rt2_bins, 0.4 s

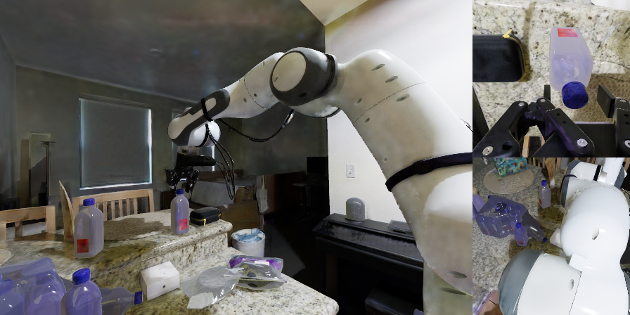R 777 12 289, 32 2 -95, -3 100 1, 60. Camera 41 400 417, 72 -70 1, -70 -72 -2

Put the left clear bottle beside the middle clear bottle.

0 123 128 139 128 128 128 81
